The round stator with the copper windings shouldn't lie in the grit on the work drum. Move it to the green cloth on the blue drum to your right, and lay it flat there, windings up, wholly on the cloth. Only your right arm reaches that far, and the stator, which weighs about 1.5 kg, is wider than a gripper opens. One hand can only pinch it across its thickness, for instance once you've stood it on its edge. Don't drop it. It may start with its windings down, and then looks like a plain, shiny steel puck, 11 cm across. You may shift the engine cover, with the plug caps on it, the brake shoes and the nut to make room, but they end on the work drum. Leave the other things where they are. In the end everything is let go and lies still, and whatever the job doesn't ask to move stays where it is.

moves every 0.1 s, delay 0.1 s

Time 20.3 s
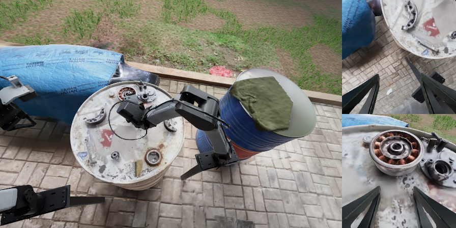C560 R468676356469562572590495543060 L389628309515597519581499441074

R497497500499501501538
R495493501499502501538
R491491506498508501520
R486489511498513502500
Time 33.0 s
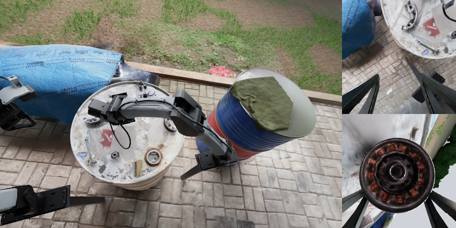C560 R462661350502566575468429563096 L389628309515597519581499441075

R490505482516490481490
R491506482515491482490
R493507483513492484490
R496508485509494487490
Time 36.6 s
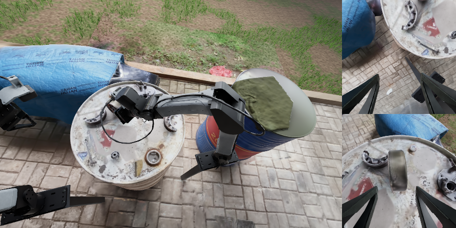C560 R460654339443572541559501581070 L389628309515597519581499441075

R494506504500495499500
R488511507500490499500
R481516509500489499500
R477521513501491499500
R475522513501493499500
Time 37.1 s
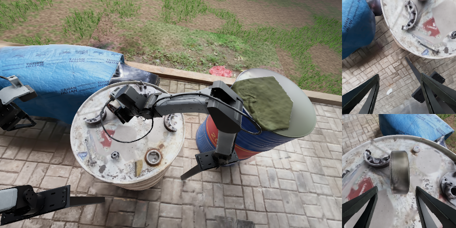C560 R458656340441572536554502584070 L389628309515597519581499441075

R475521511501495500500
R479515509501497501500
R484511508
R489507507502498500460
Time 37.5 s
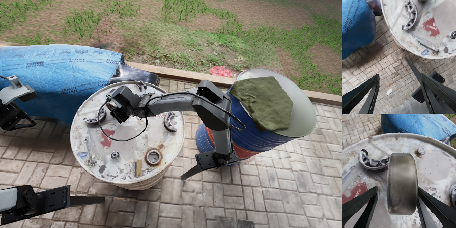C560 R452662343440573534551502586070 L389628309515597519581499441075

R491504506502499500460
R493504506501499500460
R490504500501497501466
R490504500501498501467
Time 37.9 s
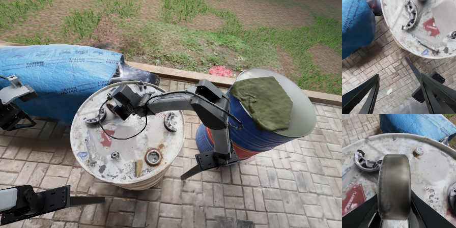C560 R453662345441573535552501585034 L389628309515597519581499441075

R491504501501498501467
R490504501
R491504501
R486491503
R482479506
R480459507
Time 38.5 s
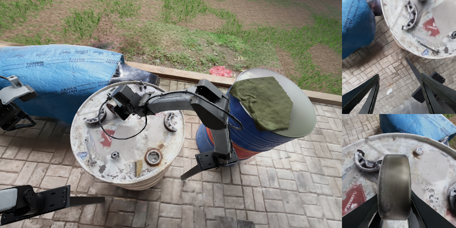C560 R453662345442574535552501585034 L389628309515597519581499441075

R480440508502498503490
R485424505503498506490
R484425506505498510490
R477427509508499515490
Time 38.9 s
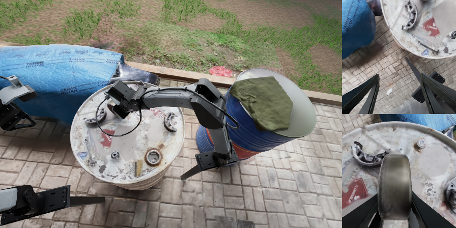C560 R455662344452583528551500586034 L389628309515597519581499441075

R472427512509499519490
R470426514510499521490
R469426514510499521490
R468426514511499522490
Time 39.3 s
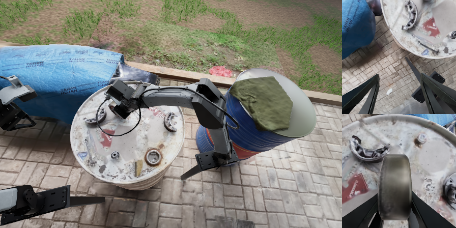C560 R456662343455585527551499586034 L389628309515597519581499441075

R468427514511499522490
R466428515511500523490
R467430515510500523490
R469435514510501522490
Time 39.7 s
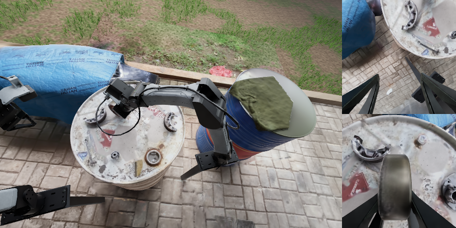C560 R456659343455585527549499587034 L389628309515597519581499441075

R479428510508501520490
R483444508507501516490
R486464507505501512490
R489486506503501507490
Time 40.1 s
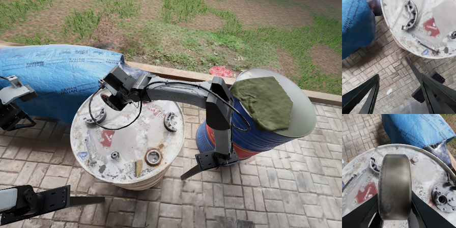C560 R452641344444577531549501587034 L389628309515597519581499441075

R491503505502501503490
R491510505
R490508506502501503490
R488506506502501504490
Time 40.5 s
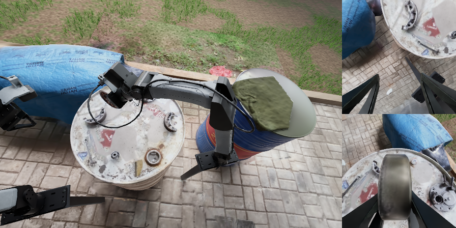C560 R452638344443576532549501587034 L389628309515597519581499441075

R488506506502501504490
R488506505502501504490
R487505505502501504490
R488505505501500504490
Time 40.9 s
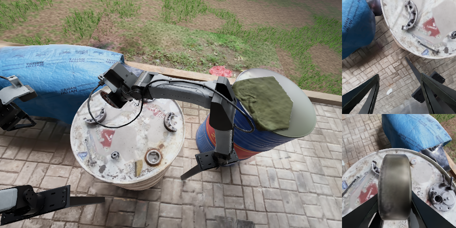C560 R452638345443576532550500587034 L389628309515597519581499441075

R488502504501500505490
R489496503502500506490
R489490503502500507490
R489487503502500508490
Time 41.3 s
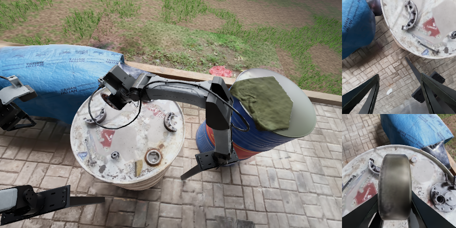C560 R452642345446578532550499587034 L389628309515597519581499441075

R494487504502500508490
R499486505502501507490
R513482508502503507490
R525476510502504508490
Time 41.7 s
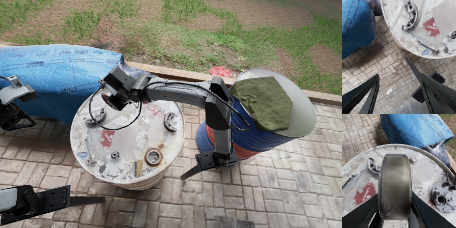C560 R453645345446578532550499587034 L389628309515597519581499441075

R544465515502508510490
R558452521502512512490
R568442527502518516490
R572441529501522518490
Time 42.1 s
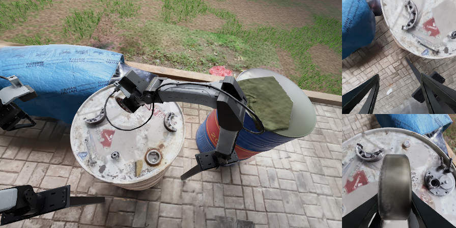C560 R469647347452581533556500583034 L389628309515597519581499441075

R575450526499526518490
R576462524497528517490
R575477520494530515490
R576486518492531513490
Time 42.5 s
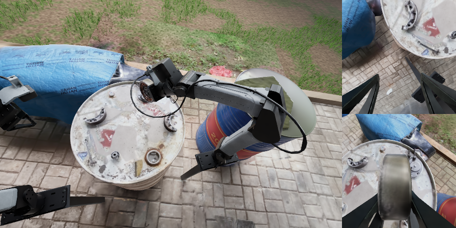C560 R495634356452575546576510564034 L389628309515597519581499441075

R573492516491531513490
R569493515492532514490
R564494514493532515490
R559494513494531516490
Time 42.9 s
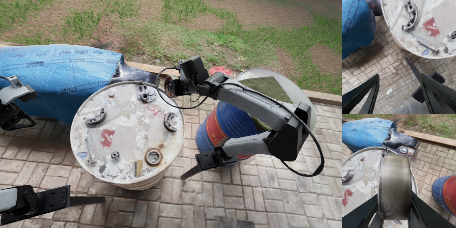C560 R522632361463575555592522531034 L389628309515597519581499441075

R555494514495531516490
R554495514495531516490
R552497514496531516490
R551498513497531516490
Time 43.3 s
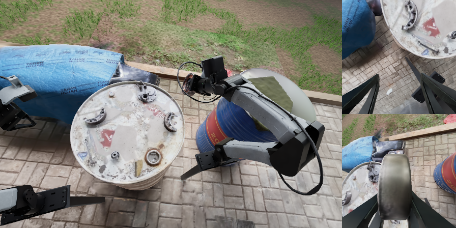C560 R543631366476575562594534495034 L389628309515597519581499441075

R550499513499531516490
R549499513500531517490
R550498514502530517490
R550497516504530517490
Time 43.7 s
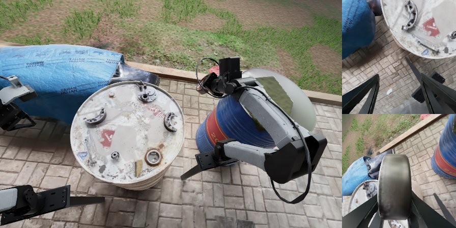C560 R562632369490575566581545461034 L389628309515597519581499441075

R550495518507530516490
R550494521509530516490
R551491525512530516490
R554489528515530515490
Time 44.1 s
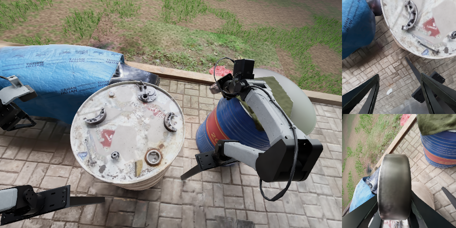C560 R581634370505575566556553436034 L389628309515597519581499441075

R557489532517530514490
R560492534517530514490
R565493535518529513490
R569492535519529512490
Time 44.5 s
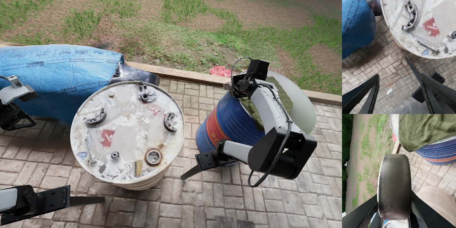C560 R601634373520571567523563426034 L389628309515597519581499441075

R576488537522529511490
R581483540525528509490
R587479544527526505490
R591473548529525502490
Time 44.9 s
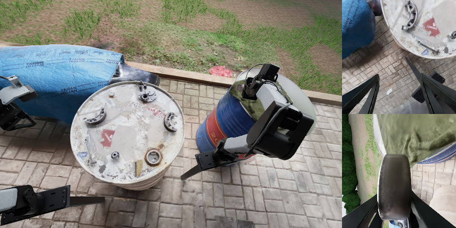C560 R623643376534572560487567427034 L389628309515597519581499441075

R593471550530521498490
R595473550530519495490
R591478547528515493490
R586484543525512492490
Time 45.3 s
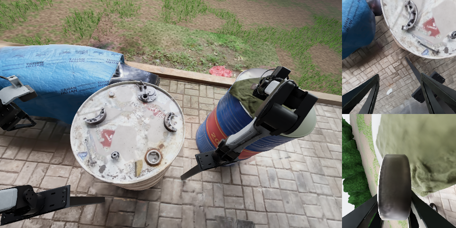C560 R650649383546568557465573441034 L389628309515597519581499441075

R574487538521508491490
R565487535518505490490
R553482533517502489490
R547478531516501489490
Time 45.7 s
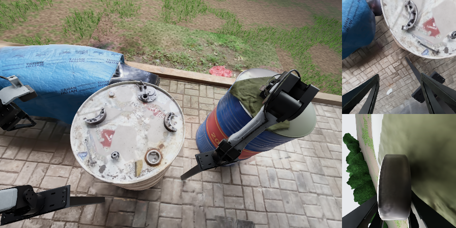C560 R670658388553565555457576451034 L389628309515597519581499441075

R536478526514500490490
R528479521512499491490
R520478517511498492490
R516477516510498492490
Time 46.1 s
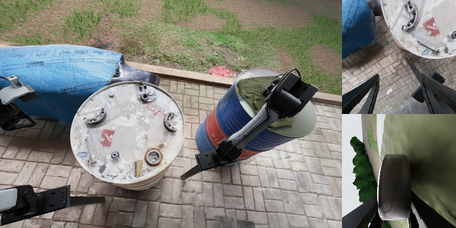C560 R677659392556561556458580456034 L389628309515597519581499441075

R514477515510498492490
R514476515510498492490
R514476515510498492490
R514476515510498492490
R513476514509498492490
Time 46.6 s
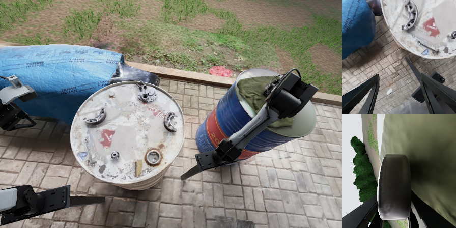C560 R678659392556560557459580456034 L389628309515597519581499441075

R512476513509498492490
R510477512508499492490
R509477511508499492490
R508477511508499492490
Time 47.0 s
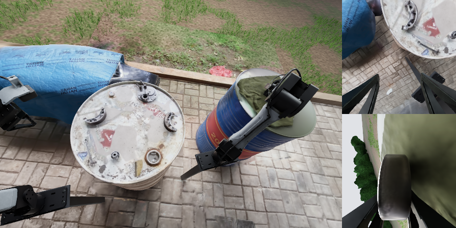C560 R679659393556560558459580457034 L389628309515597519581499441075

R508477510508499492490
R508477510508499492490
R507480508508500492490
R506483507508500492490
R504489505508500492490
R502494503508500492490
R500499501508500492490
R498504498507500493490
R497507498506500493490
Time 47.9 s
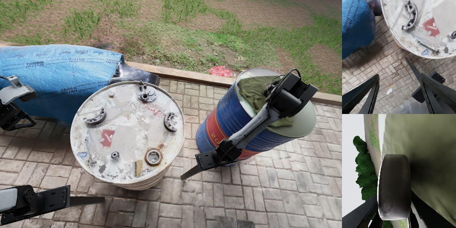C560 R679659393557558559460582458034 L389628309515597519581499441075

R496508497505500494490
R496509497504500495490
R496509496503500496490
R497509497503500497490
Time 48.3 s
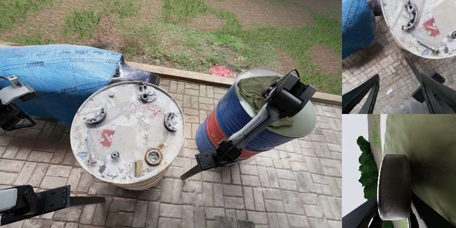C560 R678660393558554561463584461034 L389628309515597519581499441075

R497508497503500497490
R497508497502500498490
R497508497502500498490
R497508497502500498490
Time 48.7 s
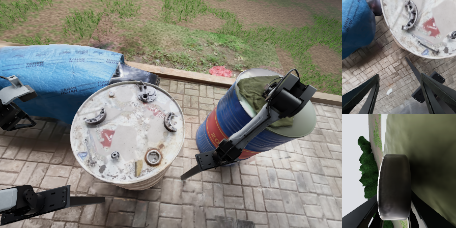C560 R678660393558554561463584461034 L389628309515597519581499441075

R497507498
R498506498
R498505499
R499505499
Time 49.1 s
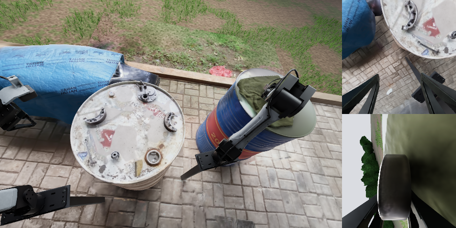C560 R678661392559551562465586463034 L389628309515597519581499441075

R498507501499499501517
R497509503498499502517
R496508502497499503533
R495509498495500505518
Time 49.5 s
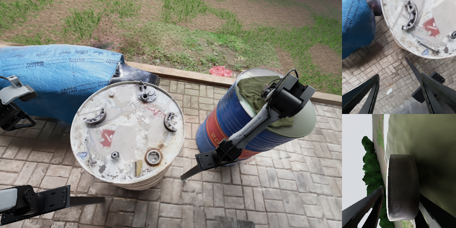C560 R678660393560550563466587464054 L389628309515597519581499441075

R491514492493500506509
R485519486491500508500
R480520481490500509500
R475521475489501511500
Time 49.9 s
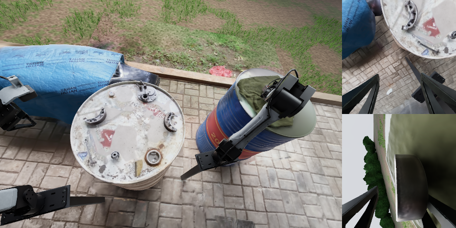C560 R678660393560549563467587464068 L389628309515597519581499441075

R472518472489501511500
R472515472490501510500
R471513471491501509500
R471513471492501508500
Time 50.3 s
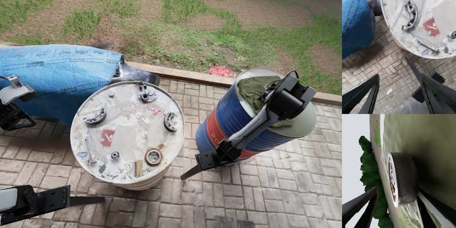C560 R673661387559553561464585461069 L389628309515597519581499441075

R470504470493501508500
R468498468492501508500
R461512461486501514500
R457529457481501519500
